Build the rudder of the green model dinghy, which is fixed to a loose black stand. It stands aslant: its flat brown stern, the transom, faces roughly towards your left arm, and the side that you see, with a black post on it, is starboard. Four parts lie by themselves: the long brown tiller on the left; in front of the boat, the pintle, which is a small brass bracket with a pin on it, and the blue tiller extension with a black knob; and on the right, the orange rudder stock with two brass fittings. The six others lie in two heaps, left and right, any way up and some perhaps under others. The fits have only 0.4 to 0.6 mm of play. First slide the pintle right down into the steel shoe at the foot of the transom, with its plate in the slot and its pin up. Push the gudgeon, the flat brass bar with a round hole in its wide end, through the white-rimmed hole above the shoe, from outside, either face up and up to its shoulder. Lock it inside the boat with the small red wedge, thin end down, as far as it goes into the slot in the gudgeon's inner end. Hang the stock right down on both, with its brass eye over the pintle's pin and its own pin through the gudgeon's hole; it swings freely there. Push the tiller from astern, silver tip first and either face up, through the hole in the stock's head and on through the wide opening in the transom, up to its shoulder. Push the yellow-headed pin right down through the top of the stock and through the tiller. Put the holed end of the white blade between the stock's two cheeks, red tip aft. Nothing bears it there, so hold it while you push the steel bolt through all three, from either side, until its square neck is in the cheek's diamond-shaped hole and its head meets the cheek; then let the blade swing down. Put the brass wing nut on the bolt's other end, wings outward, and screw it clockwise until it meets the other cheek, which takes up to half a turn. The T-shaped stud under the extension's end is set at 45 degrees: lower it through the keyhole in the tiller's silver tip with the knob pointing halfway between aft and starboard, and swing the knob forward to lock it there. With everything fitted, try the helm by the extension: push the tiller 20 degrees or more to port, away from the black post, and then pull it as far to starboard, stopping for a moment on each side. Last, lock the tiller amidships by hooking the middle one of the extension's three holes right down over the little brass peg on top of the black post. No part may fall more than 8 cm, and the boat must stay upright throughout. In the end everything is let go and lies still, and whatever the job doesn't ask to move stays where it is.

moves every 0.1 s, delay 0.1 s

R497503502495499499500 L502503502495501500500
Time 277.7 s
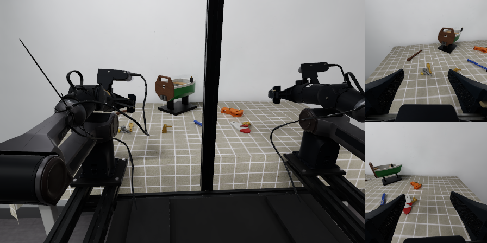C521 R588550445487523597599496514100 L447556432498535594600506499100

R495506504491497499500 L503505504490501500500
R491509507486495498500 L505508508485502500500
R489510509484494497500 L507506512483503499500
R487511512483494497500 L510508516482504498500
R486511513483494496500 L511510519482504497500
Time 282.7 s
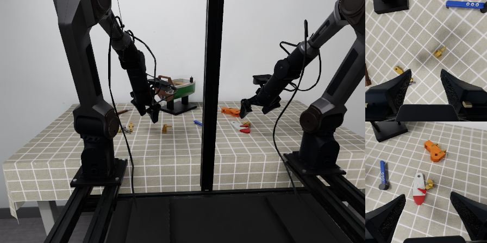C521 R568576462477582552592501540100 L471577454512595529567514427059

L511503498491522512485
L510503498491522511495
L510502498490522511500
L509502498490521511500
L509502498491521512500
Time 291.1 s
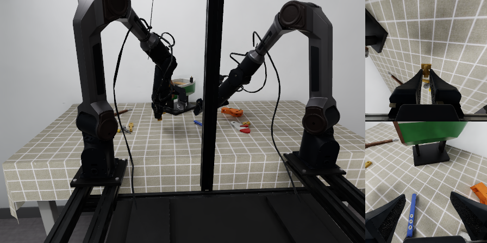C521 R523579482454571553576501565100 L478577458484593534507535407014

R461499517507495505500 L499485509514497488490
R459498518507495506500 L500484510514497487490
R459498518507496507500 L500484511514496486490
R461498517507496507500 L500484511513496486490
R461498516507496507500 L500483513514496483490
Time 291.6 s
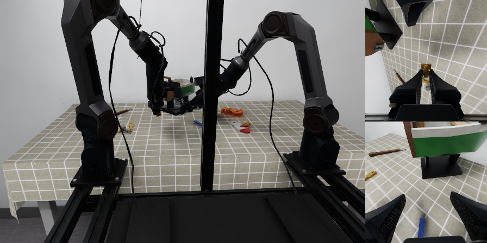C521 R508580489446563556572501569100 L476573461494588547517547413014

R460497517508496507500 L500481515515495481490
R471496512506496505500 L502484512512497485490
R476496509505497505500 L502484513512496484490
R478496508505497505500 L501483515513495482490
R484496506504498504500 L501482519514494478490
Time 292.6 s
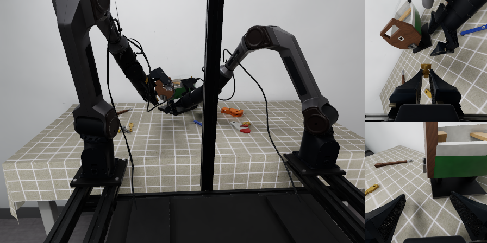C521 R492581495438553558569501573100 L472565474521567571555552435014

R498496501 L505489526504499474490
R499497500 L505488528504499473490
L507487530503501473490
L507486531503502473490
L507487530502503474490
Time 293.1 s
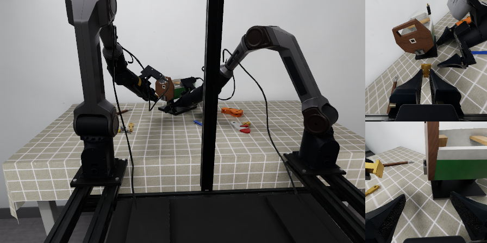C521 R492581496438552558568500573100 L472566485538557573572531438014

L506488527502504476490
L506488523502504479490
L506488519502504482490
L506488516502504486490
L506489514503504488490
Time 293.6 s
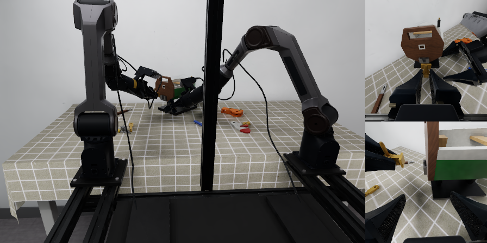C521 R492580496438552558568500573100 L472567494554545571576510436014

L505489514503504489490
L505490514503504489490
L507490513503503491490
L509491510503502493490
L510490509503502495490
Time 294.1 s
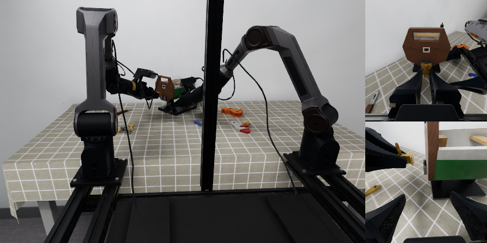C521 R492580496438552558568500573100 L473568499560540569575502434014

L509489508503502495490
L510488508503501496490
L510489508503501496490
L511490509503501497490
L508490508503500497490
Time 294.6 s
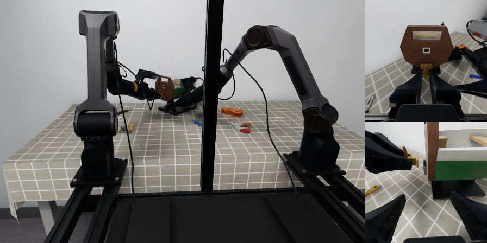C521 R492580496438552558568500573100 L475569501562539568574500433014

L506489506503500497490
L504489505503500497490
L503488504503500497490
L503488504503500498490
L503487504504500498490
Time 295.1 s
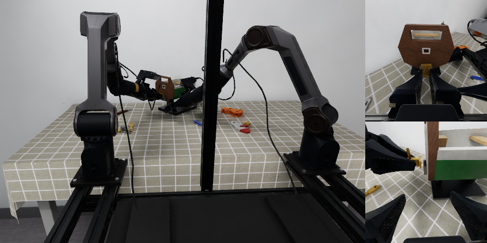C521 R492580496438552558568500573100 L476570502562539568574500433014

L503488503503500498490
L503490502503500498490
L503492501
L502495500
L501497500
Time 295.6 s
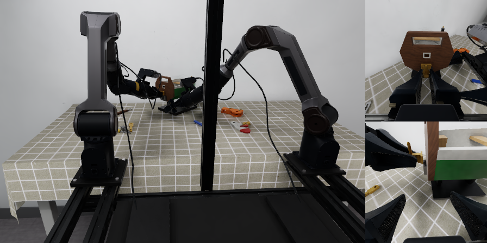C521 R492580496438552558568500573100 L476567503562536569574500433014

hold
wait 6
L501501502500501500490
L503501504501501500490
L503503504
L503507502
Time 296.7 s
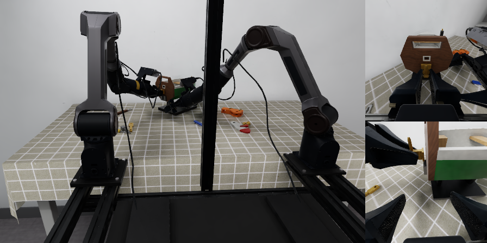C521 R492580496438552558568500573100 L477566504563534570574501433014

L501509501
L500508501
L500507501
L500506501
L500506501
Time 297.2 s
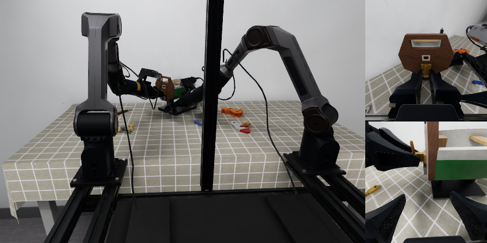C521 R492580496438552558568500573100 L478567504563534570574502432014

L500506500
L501505500
L501505499
L501506499
L501506499
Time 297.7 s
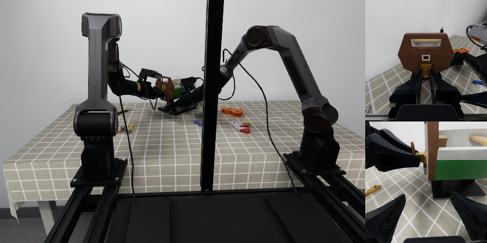C521 R492580496438552558568500573100 L478567504563534570574502432014

L499506499
L497506500
L497506501
L497506501
L498506501
L498506500
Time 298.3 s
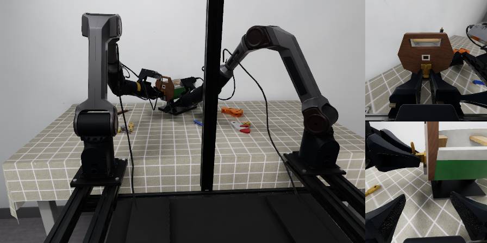C521 R492580496438552558568500573100 L478568504563534570573502432014

L500506499
L501505499
L500506499
L497507499
L498508498
L500508497497500501490
L499508498497500501490
L495508499497499501490
L497509499497499501490
L499510499497500501490
L500510499497500501490
L499510499497500501490
L499510499497500501490
L499509499497500501490
L499509499497500501490
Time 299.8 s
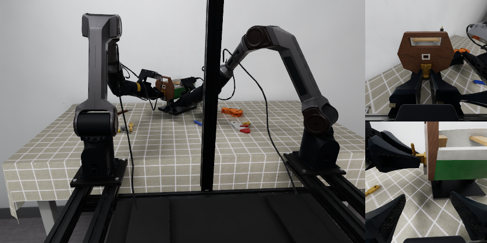C521 R492580496438552558568500573100 L478568504563534570573502432014

L499509499
L499507499
L499505500
L499504500
L499503500
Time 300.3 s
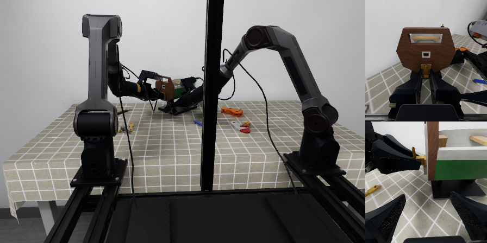C521 R492580496438552558568500573100 L478570504563536569573501432014

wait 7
L500503499499500501490
L500505500
L500507500
L500508500499500501490
L500507499
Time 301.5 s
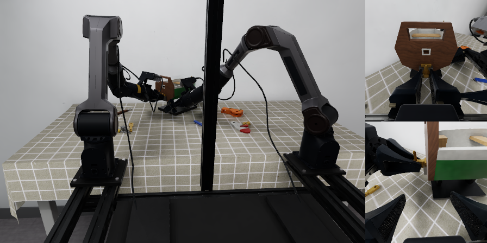C521 R492580496438552558568500573100 L478571504563537568573501432014

L499506499
L498506500
L497506500
L498506499
L498506499
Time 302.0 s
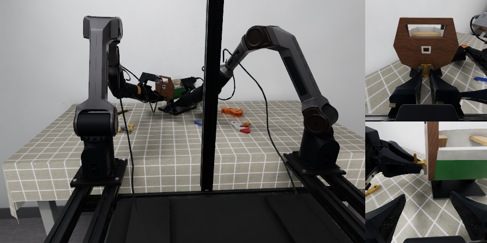C521 R492580496438552558568500573100 L478572504563537568573501432014

L499506499
L499505499
L499505499
L499505499
L499505499
L499504499
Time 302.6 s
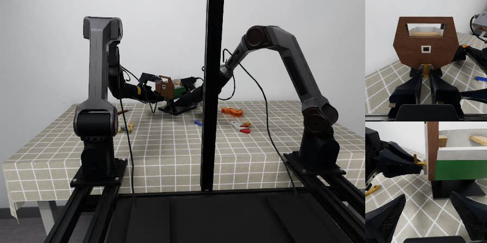C521 R492580496438552558568500573100 L478573504563537568573501431014

L499504499
L499504499
L499503499
L499502499
L499502499
L499502499
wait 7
L500500500501499500514
L500499500502499499512
L500498500502500499509
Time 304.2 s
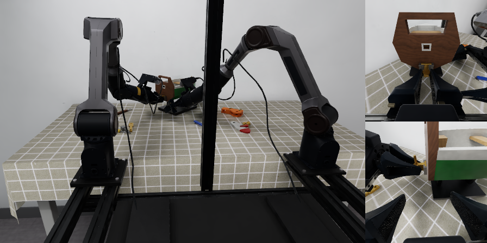C521 R492580496438552558568500573100 L477575504562538568573501432021

L503489504504501497500
L502482505505501496500
L501481503505501496500
L496476498505501496500
L493471492505501496500
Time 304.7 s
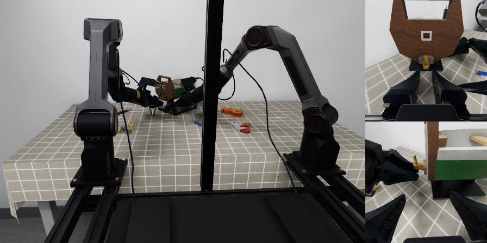C521 R492580496438552558568500573100 L476578502561541568574501433025

L492468489505500496500
L493468488505500497500
L498473490504499499500
L501477492504499500500
L500483492502496503500
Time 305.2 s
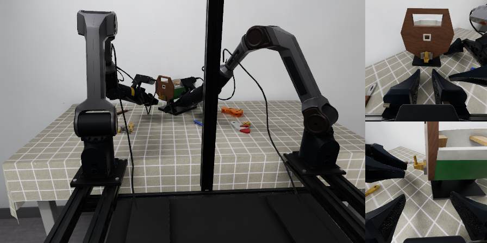C521 R492580496438552558568500573100 L471574496558543569576501435025

L499485492501494504500
L496486491500491507500
L495487489499490509500
L492488486497488511500
L491490485496487512500
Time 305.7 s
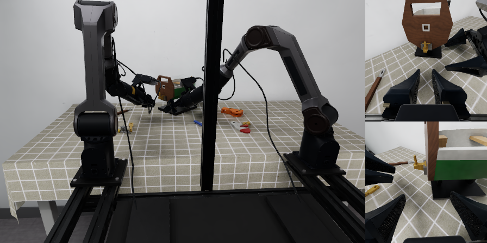C521 R492580496438552558568500573100 L467575489543555571583507445025

L490491485495486512500
L489492485494486511500
L489492486493486510500
L489492488492486509500
L490492490491486507500
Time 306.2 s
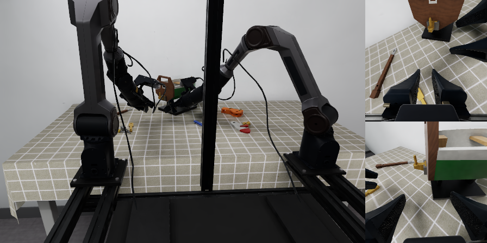C521 R492580496438552558568500573100 L460578479515573567590518460025

L491492492490485506500
L493489498489485504500
L495488502489485501500
L497488504489485499500
L497491505489485498500
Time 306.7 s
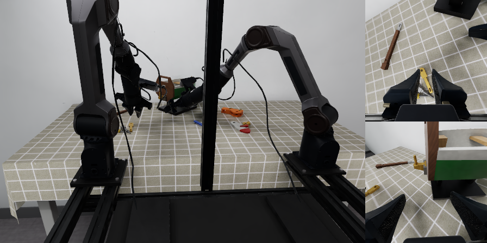C521 R492580496438552558568500573100 L454580471492588547595521476025

L497493506488485497500
L498493508488485496500
L498493509488485495515
L497493511489485494515
L498494512489485493507
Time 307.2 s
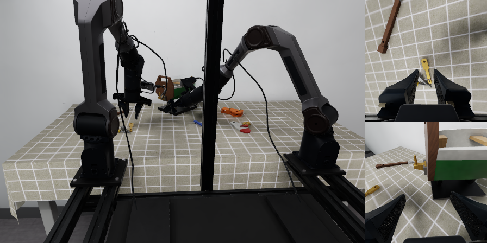C521 R492580496438552558568500573100 L451582468486597521598516492036

L498494513489486492500
L498494515489486490500
L498494516490486490500
L499493517492488490500
L499493518494489490500
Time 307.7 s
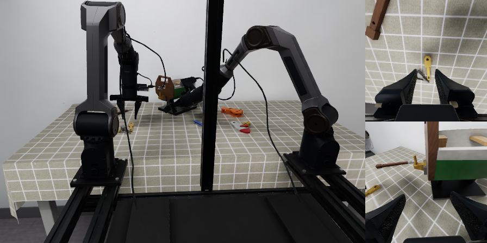C521 R492580496438552558568500573100 L448583468494600494599507511039

L501493517498493493500
L502492516503497496500
L502492515505499499500
L501492516507500500500
L501492517507499500500
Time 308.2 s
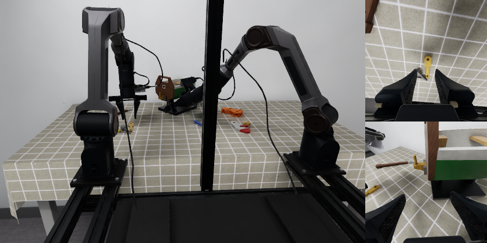C521 R492580496438552558568500573100 L448583468501599485598502518039

L501492517507499500500
L501493514506500500500
L501495510505500500500
L501497506503500500500
L501497505
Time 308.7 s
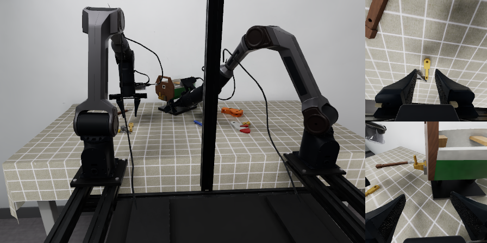C521 R492580496438552558568500573100 L448582471501599488598501518040

L501497503
L501498501
hold
hold
hold
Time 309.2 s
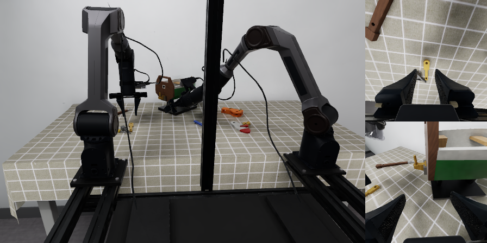C521 R492580496438552558568500573100 L448581472501599490598501518040

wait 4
L501507499498500500500
L502513499495500500500
L502518498494500501500
L502520498493500501500
L502518498494500501500
L500512498496501501500
L500510497
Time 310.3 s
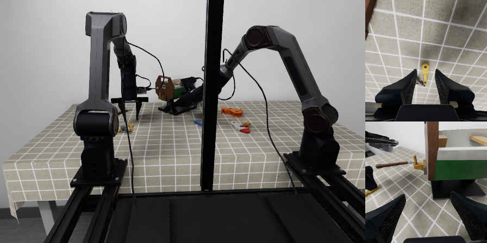C521 R492580496438552558568500573100 L449587472501599484598502519040

L499510497
L499512497
L499513496497501501500
L499514494497501501500
L500514494497501500500
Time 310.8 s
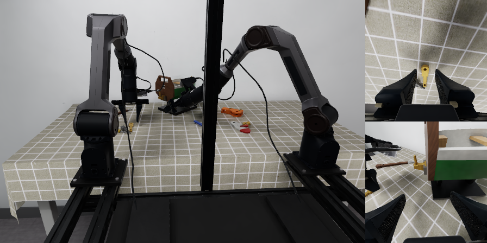C521 R492580496438552558568500573100 L449589472501599484598502519040

L500511494497501500500
L500508494497502500500
L500507494497502500500
L500506494
L500506494
L500506494
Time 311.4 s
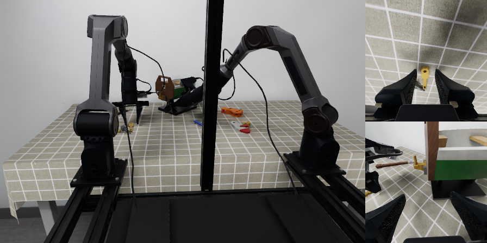C521 R492580496438552558568500573100 L449591472501599483598502519040

L500505495
L500503497
hold
hold
hold
L500501499500500501460
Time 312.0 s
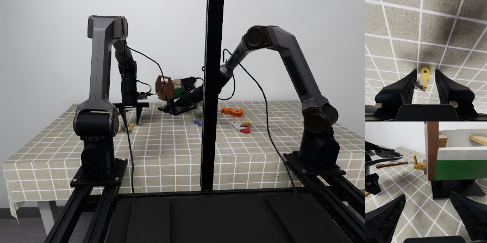C521 R492580496438552558568500573100 L449592471501598482598502518040

L500501499500500500460
L499501500500499500476
L498501499500499501483
L498501499500499501483
L498501499500500500483
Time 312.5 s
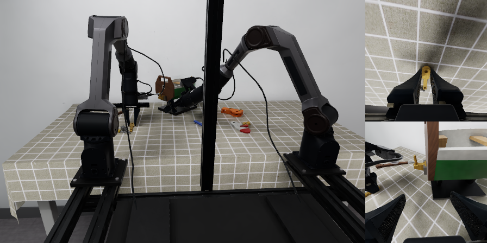C521 R492580496438552558568500573100 L450592471501598482598502517018

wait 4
L500495500
L500489500500501500490
L501485498501505500490
L502481498502508500490
L504479497504513500490
L505479498505515500490
L507480497505518500490
L507481499506520500490
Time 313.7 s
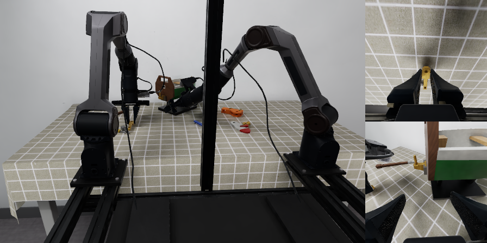C521 R492580496438552558568500573100 L450588468499599484600502505018

L508482500507522500490
L508482500507523500490
L509482500507524500490
L509482499507525500490
L509482499507525500490
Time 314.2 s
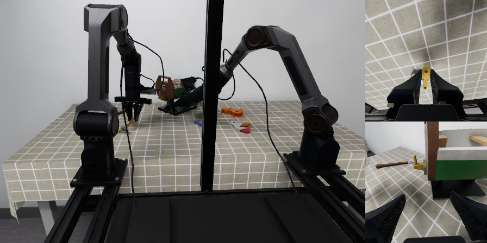C521 R492580496438552558568500573100 L453584465496599489597501476018

L509483499507525500490
L509484499507525501490
L509485499507525501490
L509485500507526501490
L509485500506525501490
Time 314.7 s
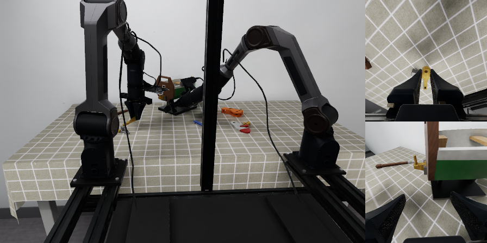C521 R492580496438552558568500573100 L456581462494600497583503445018

L510486500506525501490
L510487499506525502490
L510488499506525502490
L509488499506525502490
L509489499505525502490
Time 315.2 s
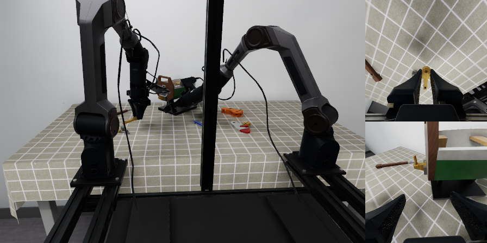C521 R492580496438552558568500573100 L459579459492600503560507420018

L510489499505526502490
L510490500505526502490
L510491500505525502490
L510492499505525502490
L510492499504525502490
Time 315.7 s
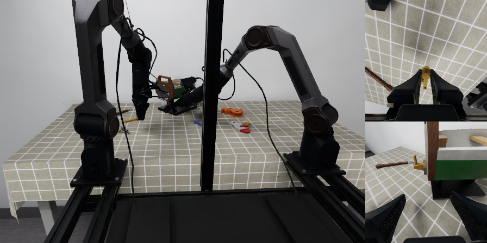C521 R492580496438552558568500573100 L462578456492599508529510405018

L510493499504525502490
L510493500504525503490
L510494499504525503490
L510495499504525503490
L511496499503525503490
